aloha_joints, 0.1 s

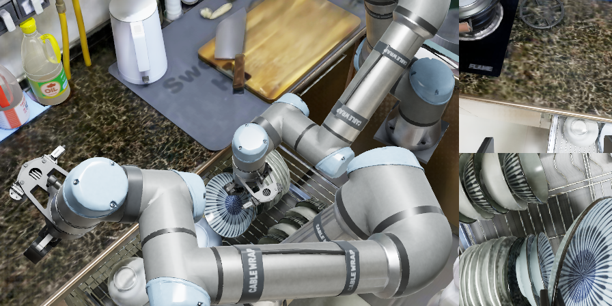R joints -12 -109 -113 -57 81 -76, 273 11 22, 12 -19 -97, 44 89 -12, 7. L joints -45 -52 -110 -85 70 41, 375 483 420, 49 1 -87, 1 -100 -1, 88. Camera -149 730 1337, 32 -49 -81, -83 -55 0
[-0.777, -0.916, -1.926, -1.481, 1.220, 0.709, 1.00, -0.213, -1.910, -1.971, -1.003, 1.408, -1.322, 0.08]

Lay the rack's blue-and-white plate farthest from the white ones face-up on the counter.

[-0.777, -0.916, -1.926, -1.481, 1.220, 0.709, 1.00, -0.181, -1.799, -2.159, -0.677, 1.380, -1.170, 0.00]
